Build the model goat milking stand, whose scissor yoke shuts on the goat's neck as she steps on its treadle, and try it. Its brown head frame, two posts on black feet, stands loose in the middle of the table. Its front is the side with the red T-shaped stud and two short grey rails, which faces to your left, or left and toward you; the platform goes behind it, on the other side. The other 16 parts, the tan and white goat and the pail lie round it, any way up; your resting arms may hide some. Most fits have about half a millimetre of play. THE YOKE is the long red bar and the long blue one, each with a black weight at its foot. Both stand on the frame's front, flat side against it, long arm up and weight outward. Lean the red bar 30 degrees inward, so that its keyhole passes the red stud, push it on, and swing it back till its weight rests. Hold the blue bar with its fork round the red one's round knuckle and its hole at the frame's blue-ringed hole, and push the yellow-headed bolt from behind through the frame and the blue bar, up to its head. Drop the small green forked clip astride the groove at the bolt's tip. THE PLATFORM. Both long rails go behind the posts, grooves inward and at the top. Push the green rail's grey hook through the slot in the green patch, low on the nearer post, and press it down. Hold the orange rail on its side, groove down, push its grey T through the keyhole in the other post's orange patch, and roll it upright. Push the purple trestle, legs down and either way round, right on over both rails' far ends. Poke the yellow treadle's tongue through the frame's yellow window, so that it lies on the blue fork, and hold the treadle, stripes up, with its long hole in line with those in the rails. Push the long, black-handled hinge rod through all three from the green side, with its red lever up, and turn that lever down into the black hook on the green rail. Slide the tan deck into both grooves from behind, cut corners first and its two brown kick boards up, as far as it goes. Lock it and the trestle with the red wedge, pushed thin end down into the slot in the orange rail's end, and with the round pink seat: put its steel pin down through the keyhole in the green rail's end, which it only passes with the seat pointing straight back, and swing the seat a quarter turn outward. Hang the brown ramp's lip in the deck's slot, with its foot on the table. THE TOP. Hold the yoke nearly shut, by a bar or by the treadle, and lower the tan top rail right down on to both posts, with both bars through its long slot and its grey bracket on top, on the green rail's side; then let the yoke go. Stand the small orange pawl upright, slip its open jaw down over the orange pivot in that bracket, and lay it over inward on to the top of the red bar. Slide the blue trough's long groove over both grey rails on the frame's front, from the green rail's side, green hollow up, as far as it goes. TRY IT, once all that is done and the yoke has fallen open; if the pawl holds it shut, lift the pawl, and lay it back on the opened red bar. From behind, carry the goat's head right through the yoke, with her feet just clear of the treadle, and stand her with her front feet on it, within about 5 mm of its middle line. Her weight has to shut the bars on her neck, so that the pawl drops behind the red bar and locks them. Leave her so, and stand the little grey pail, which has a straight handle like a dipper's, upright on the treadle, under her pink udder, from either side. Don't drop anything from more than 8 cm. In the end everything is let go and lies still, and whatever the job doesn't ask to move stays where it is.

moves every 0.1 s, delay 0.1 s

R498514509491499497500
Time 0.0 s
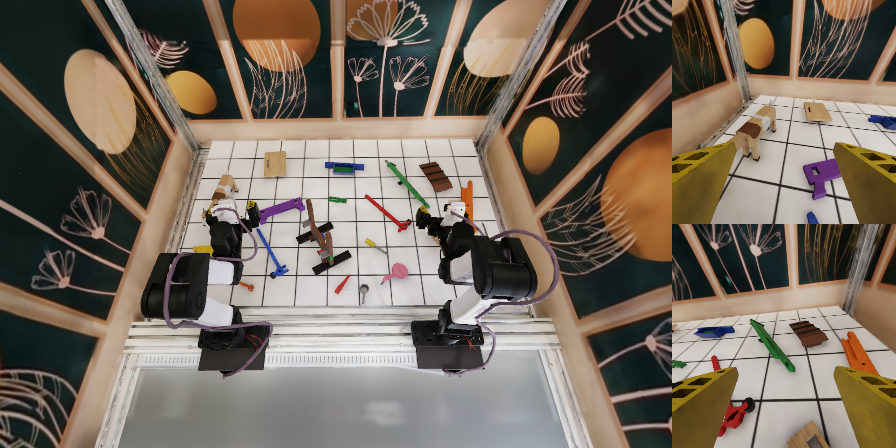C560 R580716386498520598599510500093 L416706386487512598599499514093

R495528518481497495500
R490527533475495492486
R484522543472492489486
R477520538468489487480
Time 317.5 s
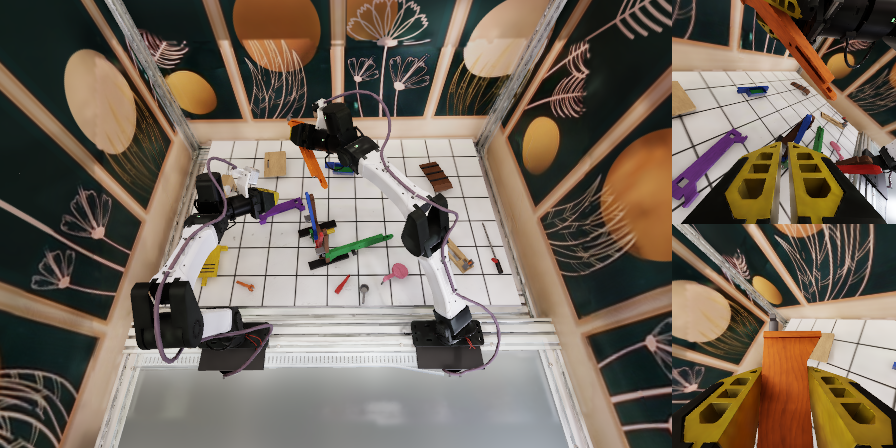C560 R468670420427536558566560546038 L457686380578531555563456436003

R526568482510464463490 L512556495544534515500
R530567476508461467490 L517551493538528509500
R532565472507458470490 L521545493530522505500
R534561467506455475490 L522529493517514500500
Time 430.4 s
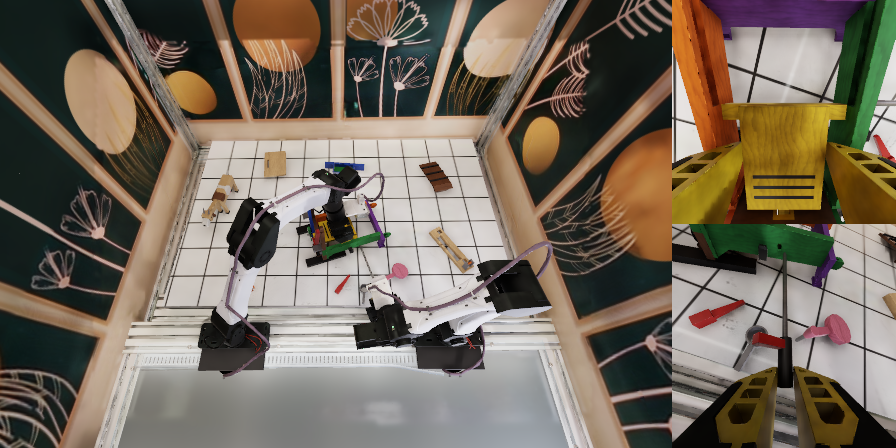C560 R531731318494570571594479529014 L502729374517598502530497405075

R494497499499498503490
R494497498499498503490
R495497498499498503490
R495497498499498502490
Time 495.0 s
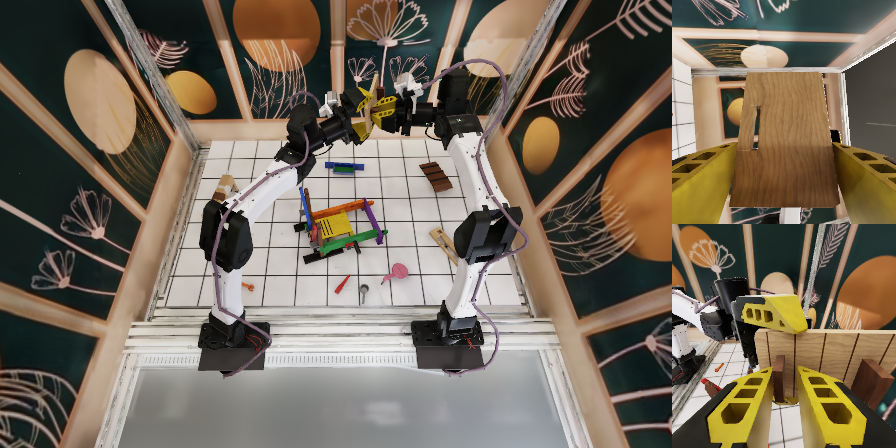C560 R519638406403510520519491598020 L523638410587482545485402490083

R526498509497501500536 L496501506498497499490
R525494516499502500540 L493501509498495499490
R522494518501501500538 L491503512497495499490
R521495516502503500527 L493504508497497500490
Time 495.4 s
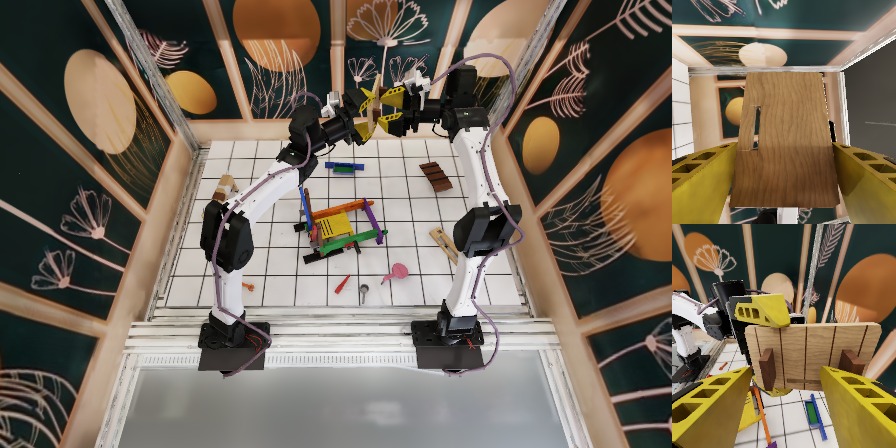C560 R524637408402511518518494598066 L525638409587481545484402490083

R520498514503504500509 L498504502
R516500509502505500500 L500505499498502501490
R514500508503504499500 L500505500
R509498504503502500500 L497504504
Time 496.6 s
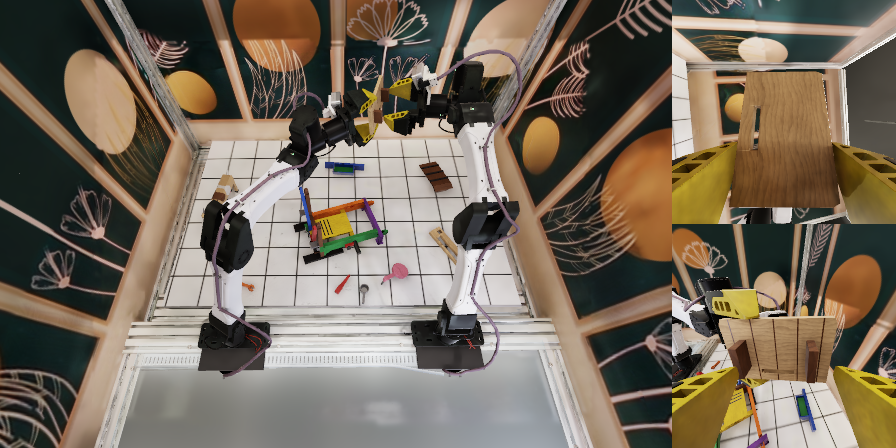C560 R529638414403511523522493597093 L525638408588481543484402491083

R500494495 L497503505
R499494494 L498503503
R499494494 L498503502
R499494494 L499503501
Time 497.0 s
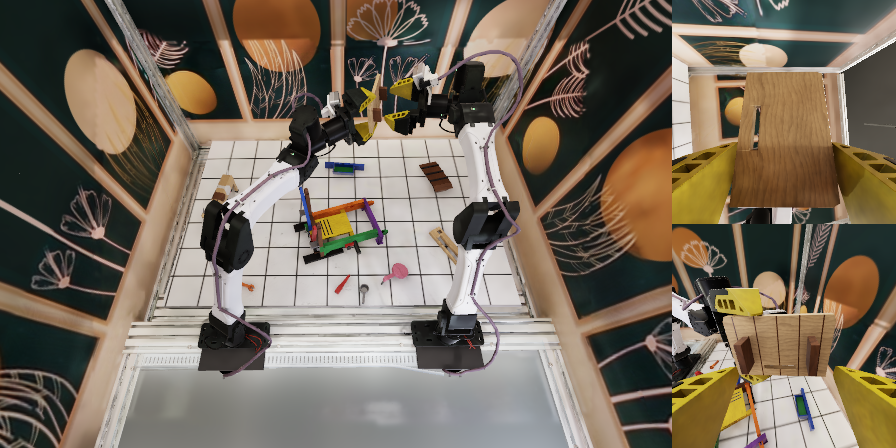C560 R530638414403511523522492597093 L525638409587481546484402491083

R499493494 L499503501
R499493494 L499503500
R500494495 L500503500
R499495496 L500503500
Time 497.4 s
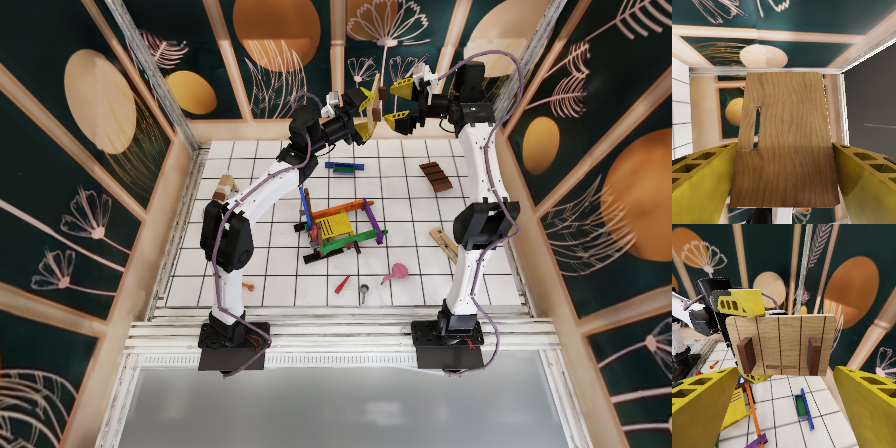C560 R530637414403511523522492597093 L524638409587482546484402491083

R499498497
hold
hold
hold
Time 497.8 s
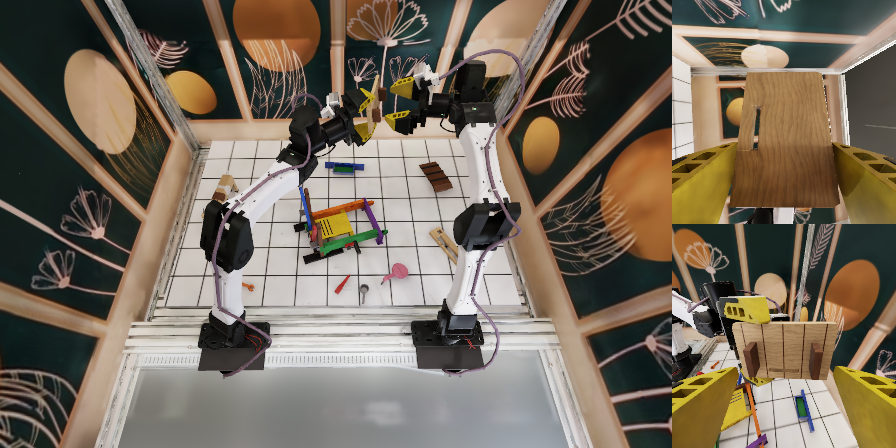C560 R529636413403510522522491597093 L524638409587482546484402491083

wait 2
R500502502500502499500
R500502503501504498500
R499503502501505497500
R499504503501507497500
R499505503501507497500
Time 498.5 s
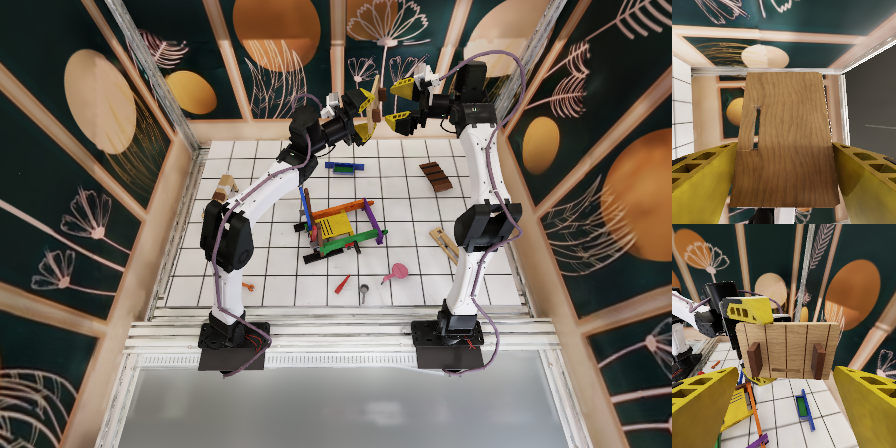C560 R530636412403511523522491597093 L524639409587482546484402492083

R499505504500507497500
R499503506500505497500
R498504506500504498500
R498504505499503498500
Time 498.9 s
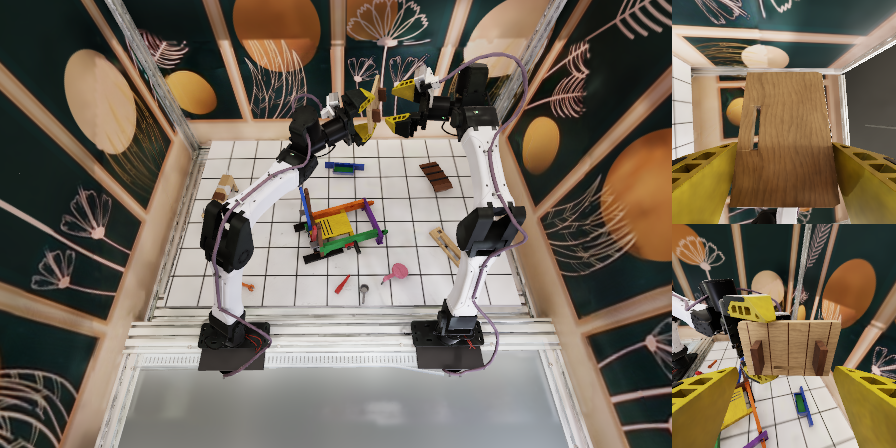C560 R530637411404512526525490596093 L524639409587482546484402492083

R498504505499503498500
R497504505499503498500
R498504505499503498500
R498504505499503498500
R497504504
R497503503
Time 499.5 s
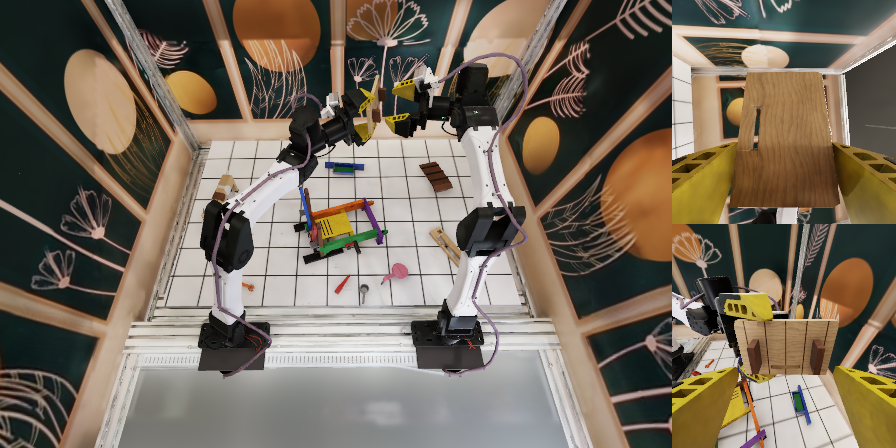C560 R530637412405513528527489596093 L524639409587482546484402492083

R498502502
R499502501
R500503502
R500504502
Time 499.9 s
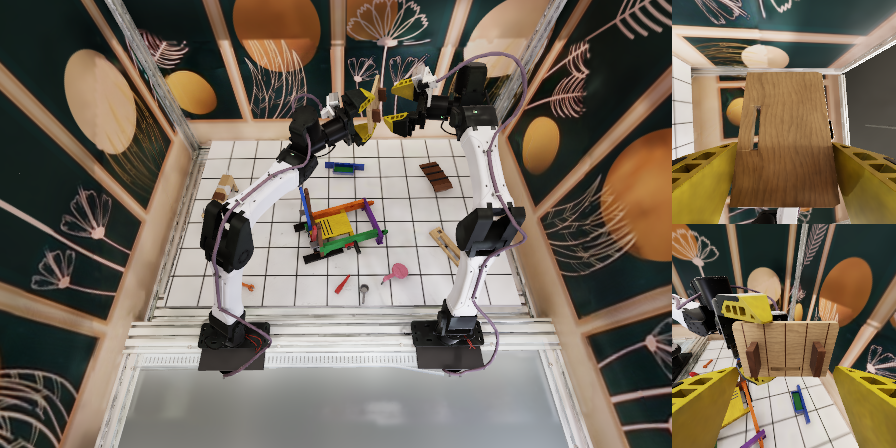C560 R530637412405514529528489595093 L524639409587482546484402491083

R500504502
R500503502
R500503502
R500503502
R500503502
R500503502
R498503503
R496503504
R495503504
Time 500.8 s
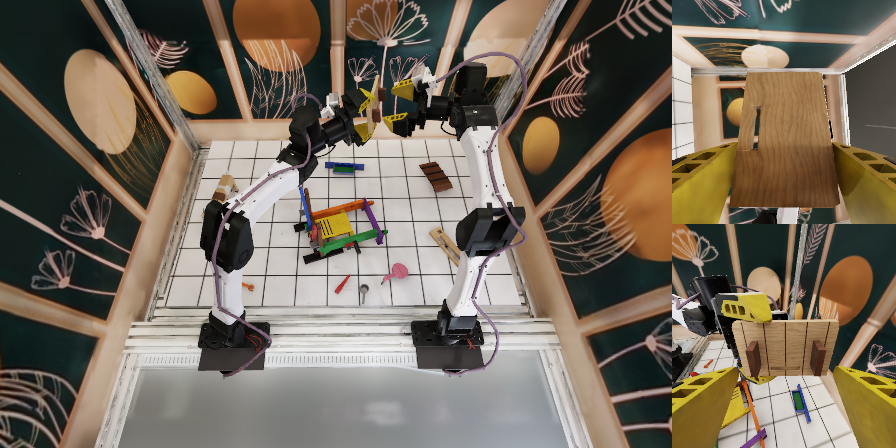C560 R530637412405514529528489596093 L524639409587482546484402491083

R494503504
R494502504
R494502505
R494502506
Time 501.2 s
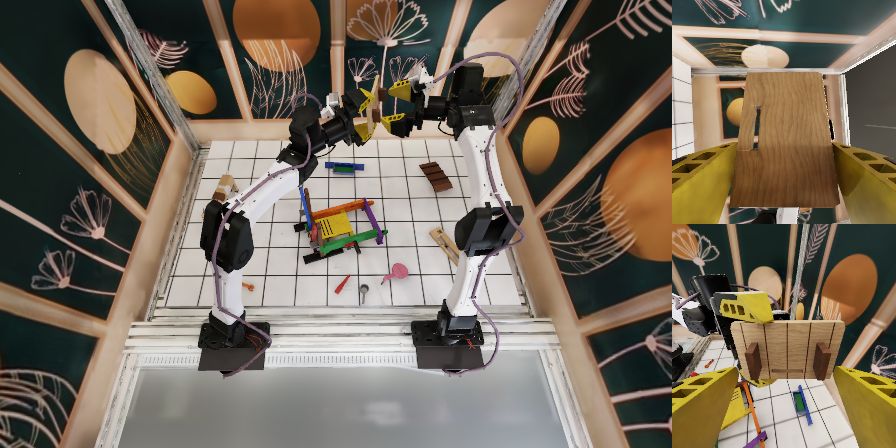C560 R528638412405514528527490596093 L524639409587482546484402491083

R493502507500501501500
R494502507
R494502507
R494504507
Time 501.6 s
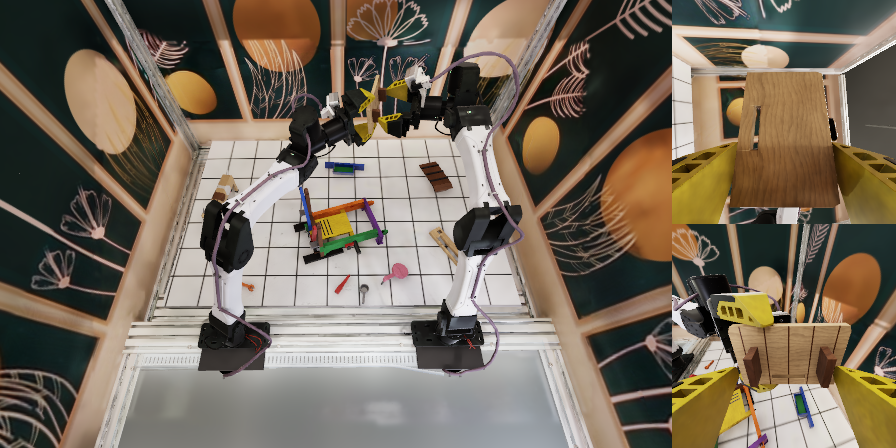C560 R526638412405514528526490596093 L524639409587482546484402491083

R493506506
R495507506
R497506506
R499503505
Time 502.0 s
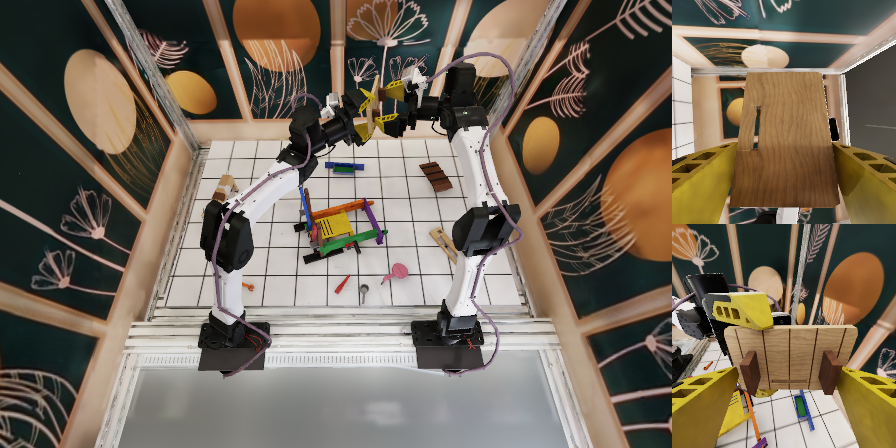C560 R524638413405514528526490596093 L524639409587482546484402491083

R500503505
R500503505
R500503504
R500503504
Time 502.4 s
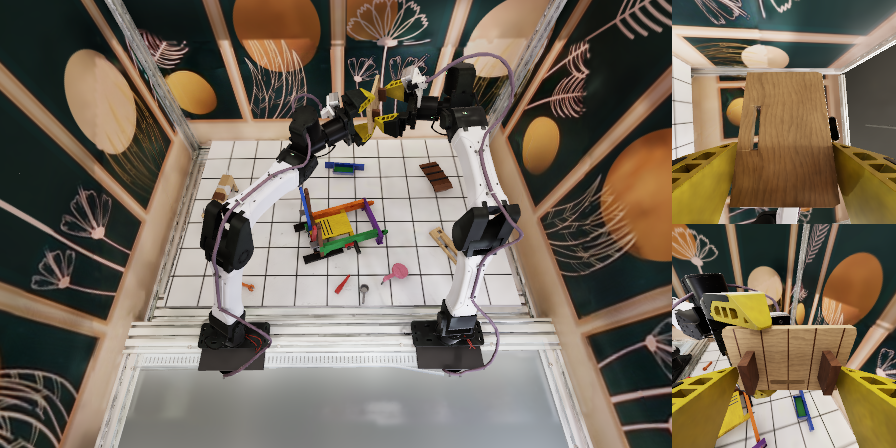C560 R524638413405514528527490596093 L524639409587482546484402491083

R500502502
hold
hold
hold
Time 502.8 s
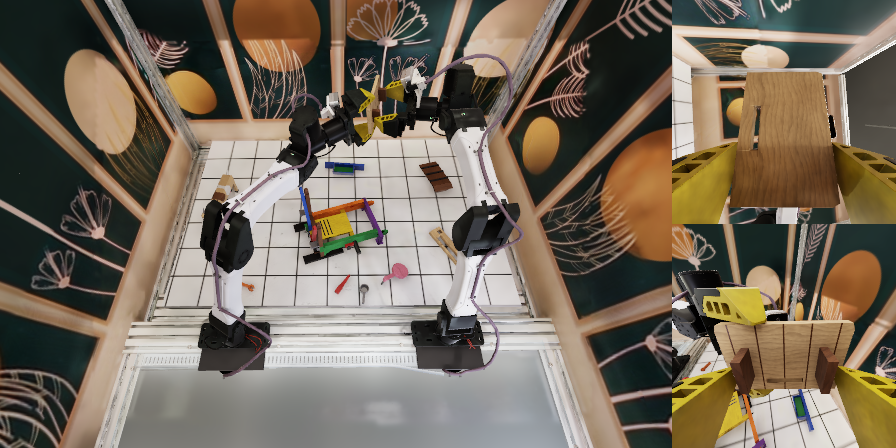C560 R524639414405513529528490596093 L524639409587482546484402491083

hold
hold
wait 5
R500498499500499500460
R500498499500499500460
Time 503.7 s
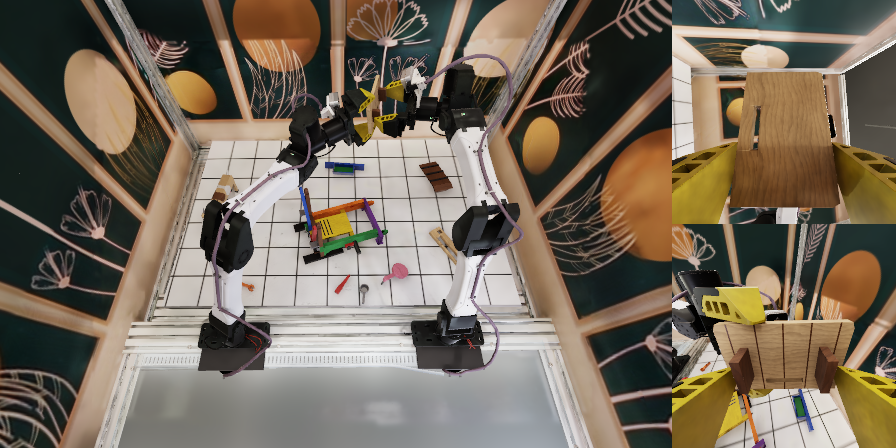C560 R524639414405513529527490596087 L524639409587482546484402491083

R500499500500500500460
R500498500500500500460
R500498500500500500460
R500498500
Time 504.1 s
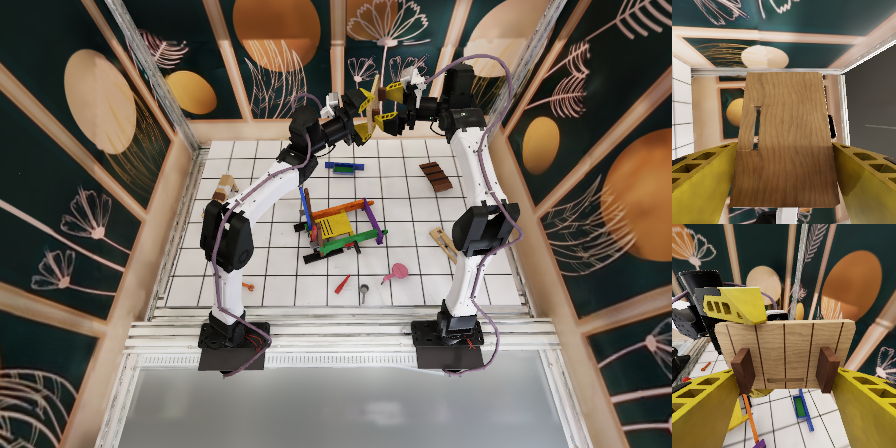C560 R524639414405513528527490596082 L524638409587482546484402491083

R500499500
R501499500
hold
hold
hold
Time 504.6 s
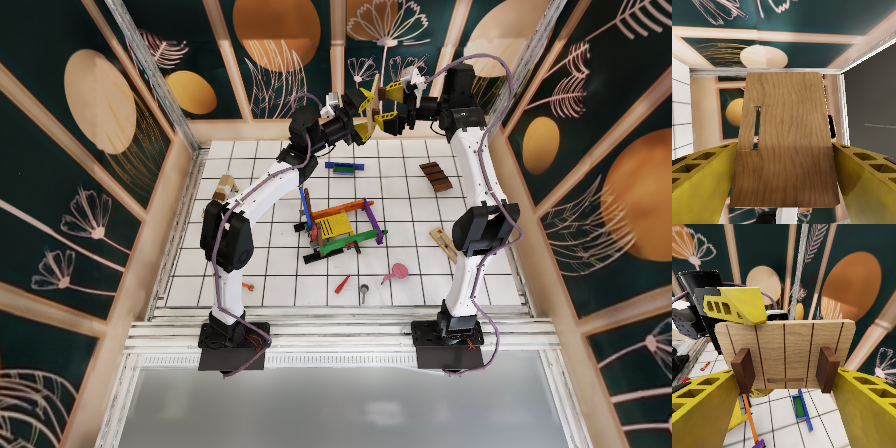C560 R524639414405513529527490596082 L524638409587481546484402490083

L500500500499501500514
L500499499500501500511
L494499494500502500510
L488499490501502499500
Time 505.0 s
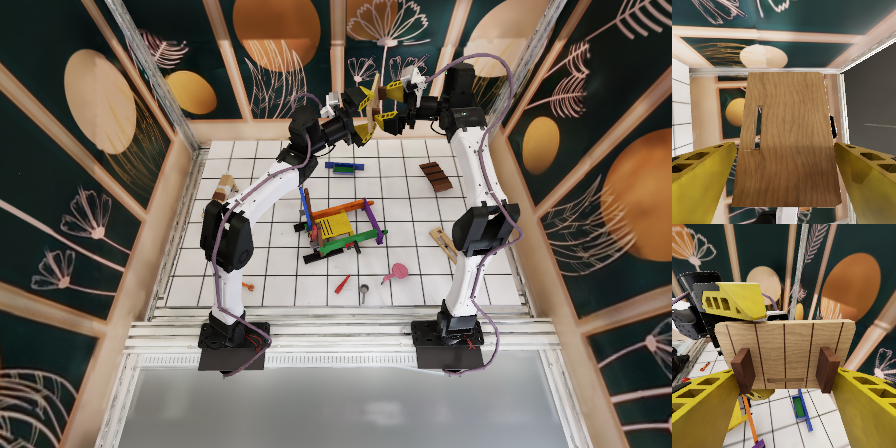C560 R524638414405513529527489596082 L524638409587481546484402490092

R500503501 L475504485500501500500
L465506482499500500500
L473503487
L486499492
